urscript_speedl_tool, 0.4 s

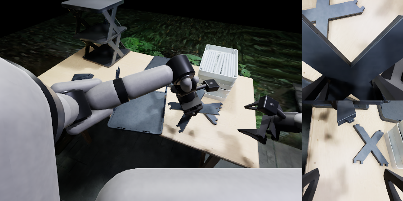R 331 413 313, -55 62 56, 44 -36 83, 90. L 166 451 392, 38 91 14, 23 5 -97, 56. Base. Camera 581, 1 72 69, 100 -1 0

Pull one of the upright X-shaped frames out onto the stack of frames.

speedl(in_tool([-0.012, -0.004, -0.007, -0.03, -0.01, 0.01]), a=5) # right
rq_move(1) # right
speedl(in_tool([0.045, -0.041, 0.002, -0.10, -0.37, 0.19]), a=5) # left
rq_move(129) # left
set_base([0.000, 0.000, 0.000])
